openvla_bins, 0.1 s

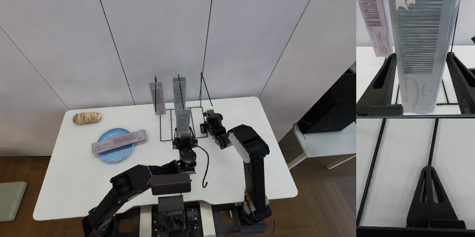R 155 22 1053, -20 -32 93, 97 -20 14, 0. L 23 53 849, -9 -82 56, 100 -8 4, 60. Camera 903, -2 -56 -83

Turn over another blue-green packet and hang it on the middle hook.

128 128 128 128 128 128 0 128 127 129 128 128 128 50
